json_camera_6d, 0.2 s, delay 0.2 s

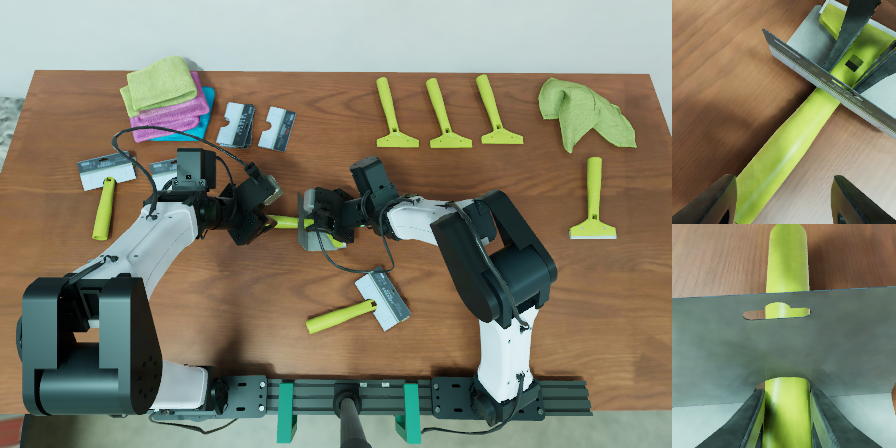R -51 -3 823, -82 16 55, 5 -94 35, 23. L -143 -17 764, 49 0 87, 59 73 -34, 45. Camera 794, 1 -34 -94
{"right": {"position": [-0.051, -0.003, 0.823], "rotation": [-0.573, -0.312, -0.758, 0.048, -0.936, 0.349], "gripper": 0.023}, "left": {"position": [-0.143, -0.017, 0.764], "rotation": [0.641, -0.680, -0.356, 0.591, 0.734, -0.336], "gripper": 0.045}}

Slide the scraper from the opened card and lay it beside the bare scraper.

{"right": {"position": [-0.049, -0.002, 0.824], "rotation": [-0.587, -0.323, -0.743, 0.064, -0.933, 0.355], "gripper": 0.000}, "left": {"position": [-0.133, 0.006, 0.739], "rotation": [-0.035, -0.960, -0.277, 0.943, 0.060, -0.326], "gripper": 0.044}}
